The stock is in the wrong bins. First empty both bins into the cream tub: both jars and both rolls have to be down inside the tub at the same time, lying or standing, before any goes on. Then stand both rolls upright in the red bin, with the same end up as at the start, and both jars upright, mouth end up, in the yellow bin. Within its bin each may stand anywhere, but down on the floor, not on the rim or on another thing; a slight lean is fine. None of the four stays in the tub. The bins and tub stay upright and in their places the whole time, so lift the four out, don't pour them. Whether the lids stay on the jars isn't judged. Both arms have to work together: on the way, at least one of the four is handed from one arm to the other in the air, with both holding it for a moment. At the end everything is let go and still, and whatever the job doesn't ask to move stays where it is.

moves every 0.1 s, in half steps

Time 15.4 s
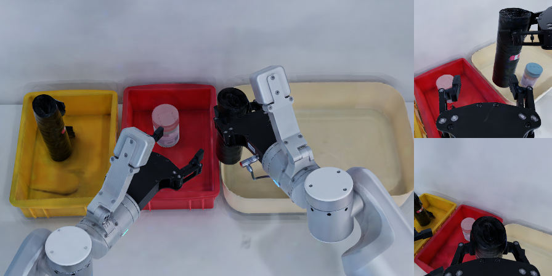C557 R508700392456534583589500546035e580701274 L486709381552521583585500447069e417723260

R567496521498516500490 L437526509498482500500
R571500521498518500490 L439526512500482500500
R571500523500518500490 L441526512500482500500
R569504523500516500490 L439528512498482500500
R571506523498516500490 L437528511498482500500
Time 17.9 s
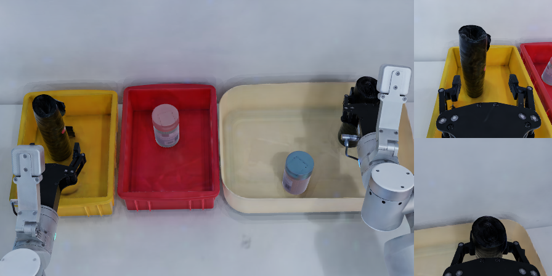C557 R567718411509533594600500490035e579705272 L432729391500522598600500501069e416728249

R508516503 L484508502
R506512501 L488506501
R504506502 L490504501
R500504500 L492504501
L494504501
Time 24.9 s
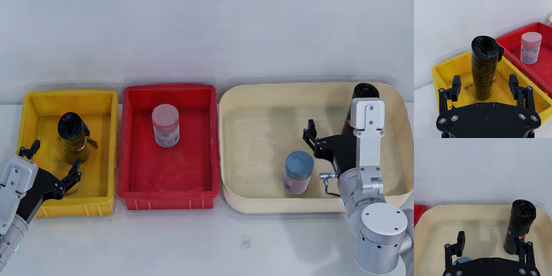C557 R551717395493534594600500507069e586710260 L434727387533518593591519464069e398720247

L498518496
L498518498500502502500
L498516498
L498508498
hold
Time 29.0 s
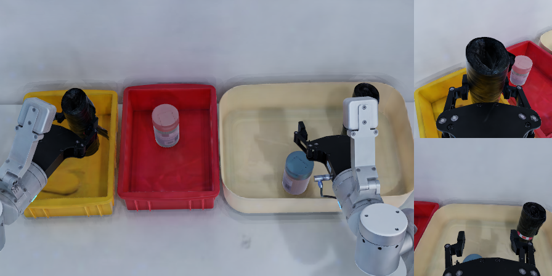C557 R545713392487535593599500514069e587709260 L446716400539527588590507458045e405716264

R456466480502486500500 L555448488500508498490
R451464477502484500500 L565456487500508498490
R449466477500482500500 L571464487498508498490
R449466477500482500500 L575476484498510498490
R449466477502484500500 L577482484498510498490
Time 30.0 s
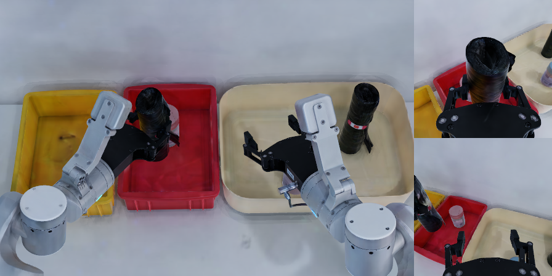C557 R521700380461534586591500541069e589706263 L478708392550529581585503447045e416717269

R445480476500484500500 L573504482498508498490
R464486484500490500500 L549500489
R469488487500490500500 L541502492
R466492485500490500500 L541502492500504500490
R466490485500490500500 L547506489498506500490
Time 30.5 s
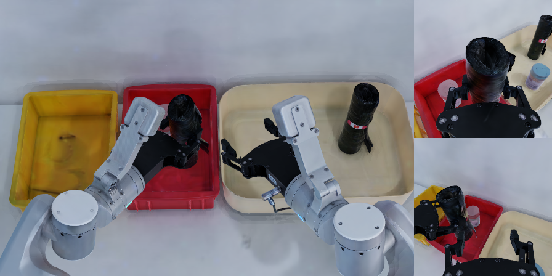C557 R513698377454534582587500549069e588705264 L489709389553529579583501444045e421718270

R472492487500492500500 L533504492
R479492490 L528502495500502500490
R481494490500496500500 L524502496500504498490
R483494492500494500500 L522502496
R485494493 L520502496
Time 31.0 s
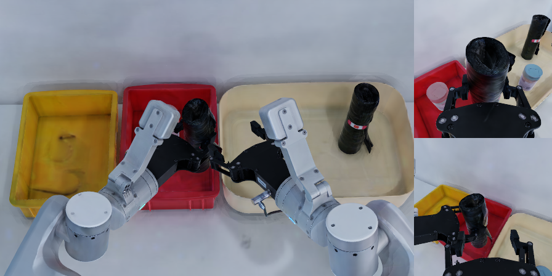C557 R508697374450535579584500554069e587705265 L495710388555530578581500442045e423719270

R487494493 L520502496
R487496493500496500500 L520502496
R487496493 L516502496498502500490
R494496497 L512502497
L506502497
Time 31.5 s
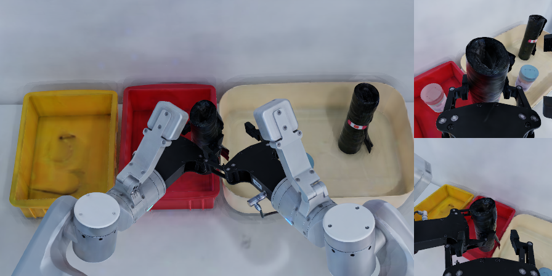C557 R506696373448535578583500555069e587705266 L498710388556530577581500442045e425719271

L506500497
L506500499
L506500499
L506500497
L506500497
L506500497
L504500498
L504500498
L504500500
L504502500
L504502500
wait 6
R486504516
R473508531
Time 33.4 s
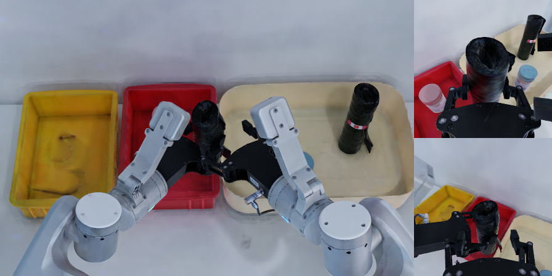C557 R504696375448535578583500555069e585704268 L499710387556530577581500441045e425719271

R465516546
R461520552
R467520548
R472518541
R486510524502500500460
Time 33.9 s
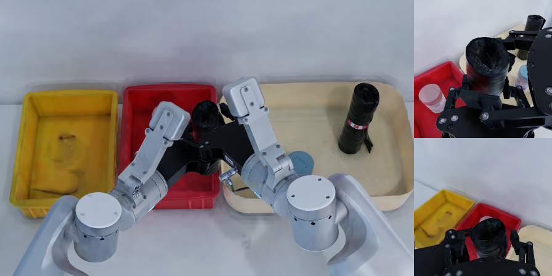C557 R496700385448534578583500555064e578703275 L499710387556530577581500441045e425719271

R495504509502500500460
R500502502500500500460
R498502500498500500460
R498502500500500500460
R498502498500500502460
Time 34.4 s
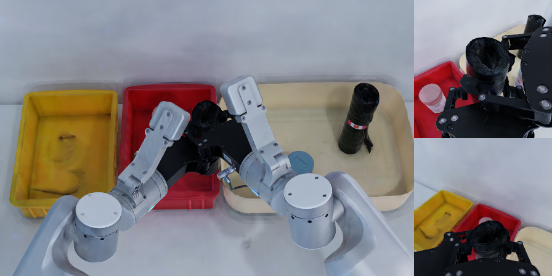C557 R496700386449534579584499555045e577703275 L499710388556530577581500441045e425719271

hold
hold
hold
hold
L500500500500500500527
L500500500500500500527
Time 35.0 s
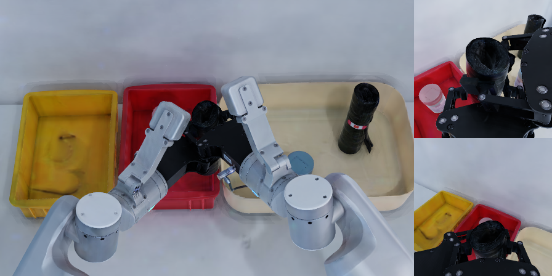C557 R496701386448534579584500555045e577703275 L499710387556530577581500441055e425719271

L500500500500500500523
L500500500500500500507
hold
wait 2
L495498492
L491496487
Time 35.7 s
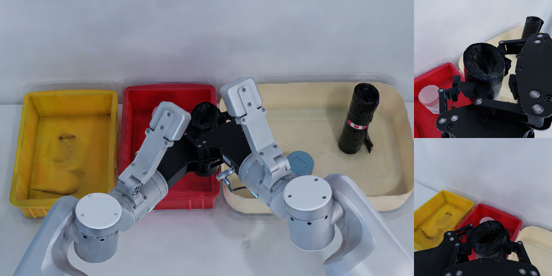C557 R496701386448534578583500555045e577703274 L499709387557530577581500441069e425719270

R523496504500504500490 L480496480
R545492503500510500490 L473498477
R567490507500516500490 L468502481496496502500
R571492505500516500490 L464510486494492503500
R575494504500518500490 L466518500492490503500
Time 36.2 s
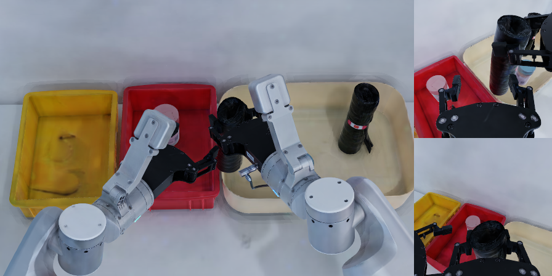C557 R506699387455534583588500548045e580704272 L493708382555531578582500443069e422721267

R575496504500518500490 L471526511492488505500
R573498504500518500490 L476528521492488505500
R575500504500518500490 L482528522490488505500
R575502504498518500490 L480528524490488505500
R577502504498518500490 L482524524492488503500
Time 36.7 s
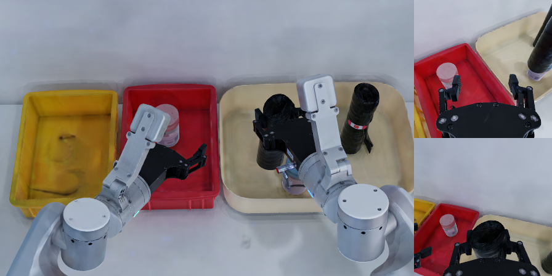C557 R526698388469534589595500532044e585705267 L488715387545539580588499452069e425720268

R575500504500518500490 L481526526492488503500
R575502504500518500490e506512481 L480528524490488503500e504490516
R575506504500518500490e504512481 L480526524490488505500e502488518
R575506504500518500490 L480526524493490507500
R573514504500518500490 L482526524492490505500
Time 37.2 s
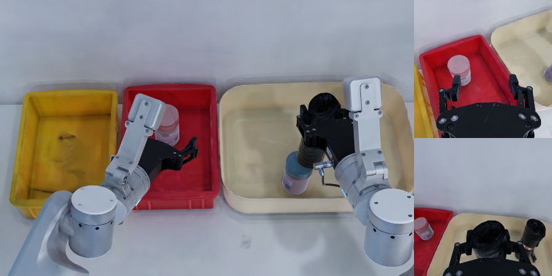C557 R543698389483533593598500518044e587707262 L483721393536546581592498461069e427718272

R575518504500520500490 L484528524492488505500
R571530503498520500490 L482528524492488505500
R571538505498520500490 L482528524490490503500
R565548503498520498490 L480526524490488503500e504482522
R559552502498520498490 L480524524492488505500e502482522
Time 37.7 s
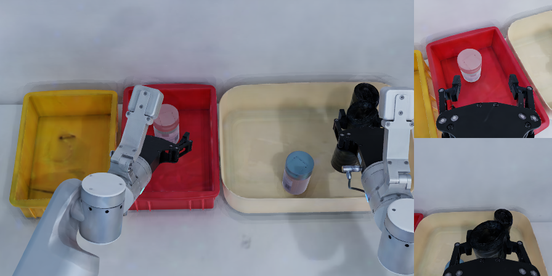C557 R558704390497533594600500503044e588709259 L480727398527552581595498469069e430716275

R534538500498512500490 L488514515496494504500
R524534501500510500490 L487514513496494502500
R524534501500512500490 L491514513496494502500
R524540500498510500490 L489514511494494503500
R518532500498508500490 L491510509496496502500e493488513
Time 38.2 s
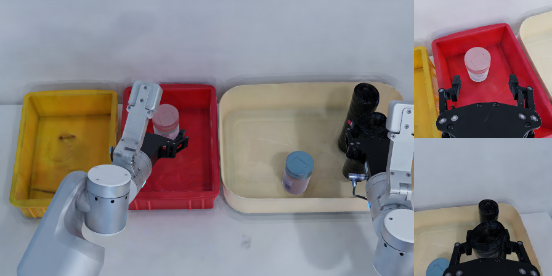C557 R565713390507534594600500492044e587712256 L478730401522556580597499474069e432713278

R516526500500506500490 L491508507498496502500e489488511
R512522501500506500490 L489508507
R510522499 L490508505498498502500
R508518501498504500490 L492508505
R510518501500504500490 L494506505498496500500
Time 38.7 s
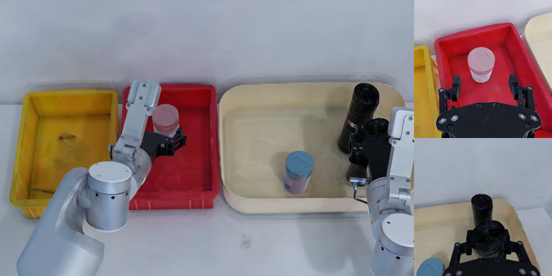C557 R568717391511534594599500489044e586713255 L476731403520557580597500476069e431712279

R510516501500506500490 L494506505
R510516499 L496506502498498500500e489490509
R504510500 L496504502e487490507
R504506500 L490502503
R504504500 L494502501
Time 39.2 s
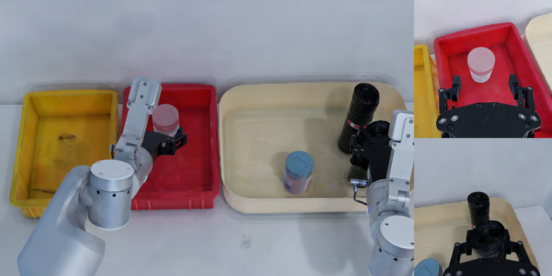C557 R569719391512534593599501487044e585714255 L477732403519558579597499477069e430711280

R504504500 L494504501
R502504500 L494504501
L494504501
L494504501
L494504501
L496502500
hold
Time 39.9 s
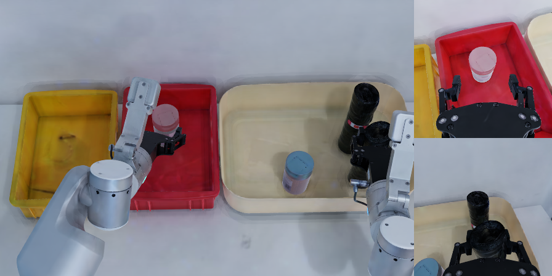C557 R569719391513534593599500486044e585714255 L476732403519558579597500477069e430710281

hold
R502510500 L502514516
R502518500 L505526532
R500526500 L511536543
R498526500 L515536551
R498526498 L513534547
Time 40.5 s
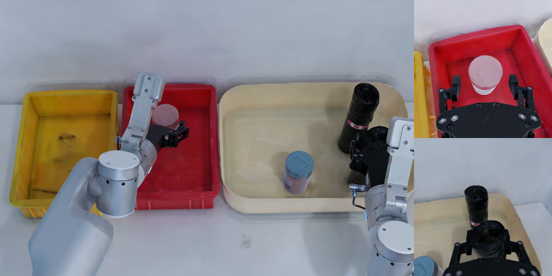C557 R569724391513533593599500486044e585714254 L477740412519558580597500478069e434705285

R498526498 L512528541
R500518500498500500526 L506514523498500502460
R498514498498500498526 L505502508498500502460
R498512498498500498523 L504496500500500500460
R498504498498500500507 L504500498500500500460
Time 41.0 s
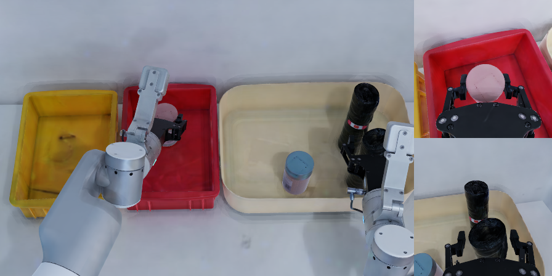C557 R569726391513533593599500486068e585715253 L478742417518558579598500478049e439699289

L504500500500500500460
L502502500500500500460
hold
L504500500
R498494482 L510478497500502500490
R494488464 L515456494
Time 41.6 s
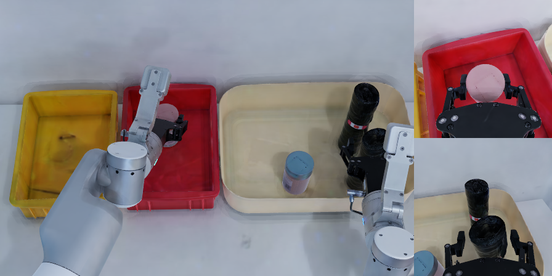C557 R569725389513534593599500486069e585715252 L479740416518559579597501477049e438699289

R496490464 L529438493502506498490e483490506
R497496472 L537436490502510498490e483486510
R500498480 L531444491502510502490
R498496480 L535444490502508500490
R498494478 L541442486500510500490
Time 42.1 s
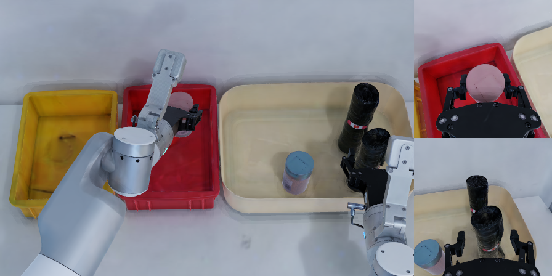C557 R568724382513534593599500486069e587716247 L487728413523559577596501471049e437697291

R498496482 L537446488502508500490
R498496480 L545448487502508498490
R500496476 L552456482500510498490
R497494474 L564458481502512498490e507478511
R497494472 L568466479502512498490e509480509
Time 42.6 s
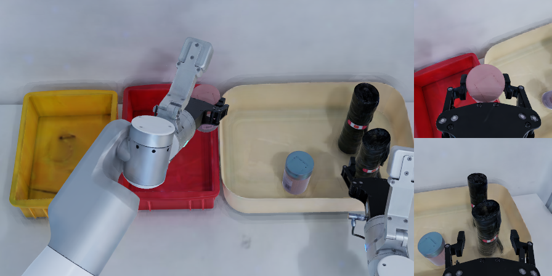C557 R567722377513534593599500486069e588717244 L499717409530558575593499463049e439694292

R498496482 L564482479502510502490
R499500492 L568492477500510500490
L572512474500512500490
L566524475500512500490
L550544481500512500490
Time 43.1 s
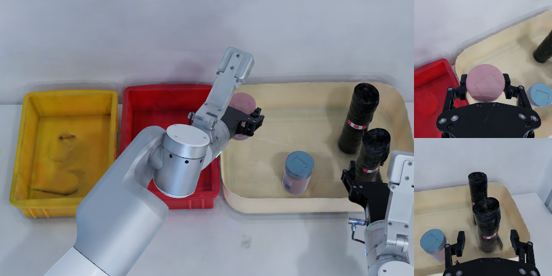C557 R567722376513534593599500486069e589717242 L514718404537558573589500454049e443693292

L541556484498510500490e504500500
L519544490e496494502
L510534497500504504490
L506530501502506502490
L508536495
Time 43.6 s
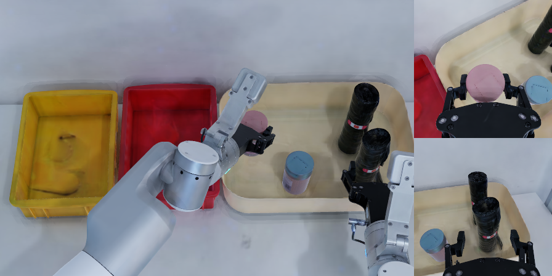C557 R567722375513534593599500486069e589717242 L519729403541558570586501450049e444693292

L510530495500504500490
L512526495
L510520495
L510518495498504498490
L510516495e496492504
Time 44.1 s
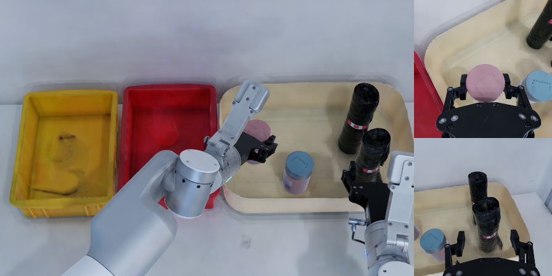C557 R567722375513534593599500486069e589717242 L521734402543558569585499447049e445694292

L504516498e496492504
L502512502502502504490
L500510500
L504504498
L506498497
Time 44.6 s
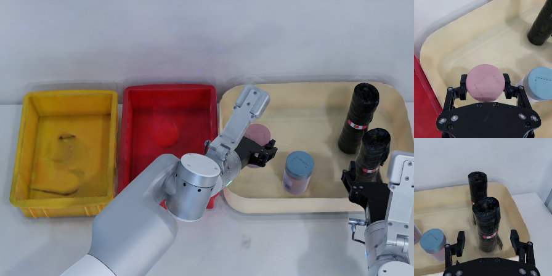C557 R567722375513534593599500486069e589717242 L521737402543559569585500447049e444693292

L504498500
L504498500
L504500498
L506498497
L506498497
L504498500
L504500500
L504500498
L504498498
L504498498
hold
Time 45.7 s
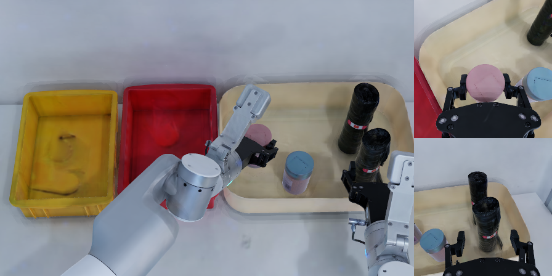C557 R567722375513534593599500486069e589717242 L521737401543558569585500447049e445693292

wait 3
L502512500
L502524500
L502534498
L502534498
L502522498500500498522
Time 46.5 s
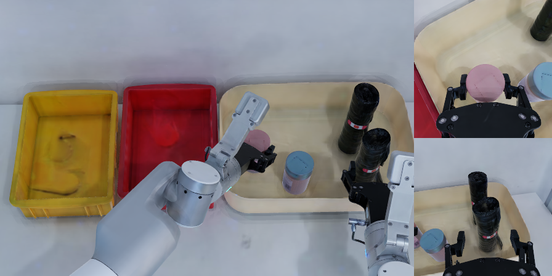C557 R567722375513534593599500486069e589717242 L521742402543558569585500447050e446694291

L504508498500500498522
L504502498500502500519
L502500500500502500506
hold
hold
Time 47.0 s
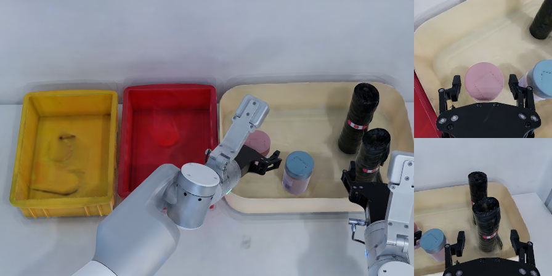C557 R567722375513534593599500486069e589717242 L521743401544558568584500446069e445695291

hold
L488476479
L475452456
L483426454500504498500
L498414462
L517410470502508498500e473478511
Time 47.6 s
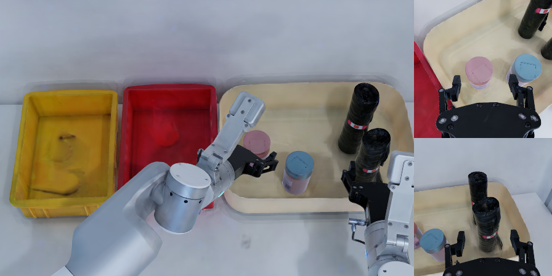C557 R567722375513534593599500486069e589717242 L518731393544559568584500445069e435698290

L527416473502510498500e485472514
L531462471502508502500
L539504466502508500500
L529522473
L524526477
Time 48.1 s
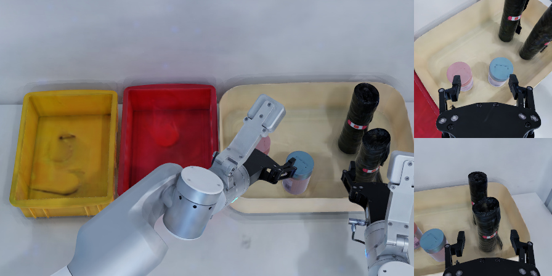C557 R567722375513534593599500486069e589717242 L526724386549558565580500440069e434696291

L522526480
L524530477498504500500
L518524482e500500500
L513518489e498496502
L507516493
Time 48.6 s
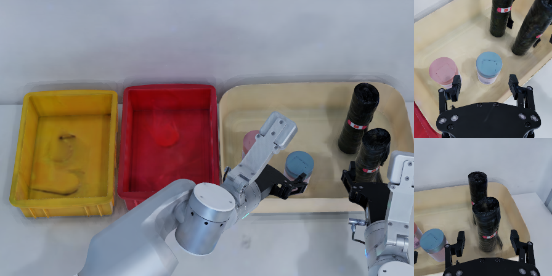C557 R567722375513534593599500486069e589717242 L530729382550558564579500438069e435698290

L506512495
L507512493500502500500
L509514491
L509516491
L507512493
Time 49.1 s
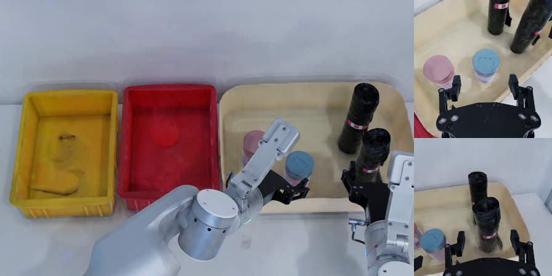C557 R567722375513534593599500486069e589717242 L532731381551558564578500438069e435698290

L504506496
L502502498e496494504
Le496494504
hold
hold
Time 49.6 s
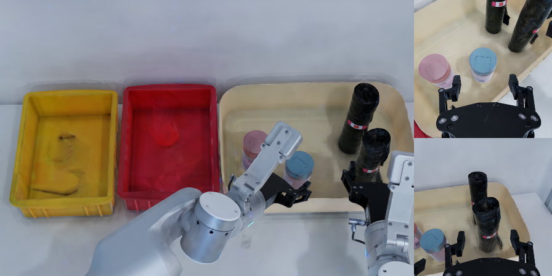C557 R567722375513534593599500486069e589717243 L532732380551558564578500438069e436697290

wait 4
R504506520 L509514511
R506512540 L519526524
R508516557 L530536533
R507518566 L534540539
R508518561 L532536535
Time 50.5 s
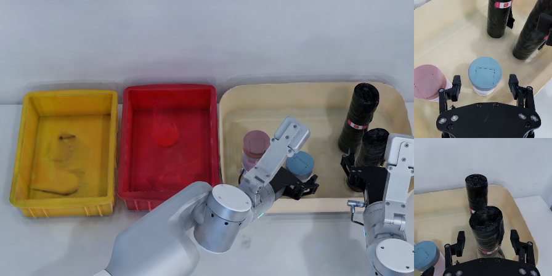C557 R569726386513535593599500486069e586716249 L538739388551558564578500438069e445695291

R508514554 L525532530
R503506530502500500460 L516516516500500502460
R499498512502500500460 L507506505500500502460
R498498504500498500460 L504498500500502500460
R498500502500498500460 L502498498500502500460
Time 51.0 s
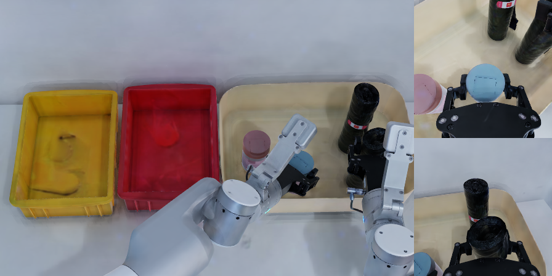C557 R569727391513534593599500487044e585715254 L540742391551558564578500437049e452692291

R498500502500500500460 L502500500500500500460
R500500500500500500460 L502500500500500500460
R496482502 L495478494
R492464503 L489456491500498500490
R475440509502496500490 L474442487500494498490
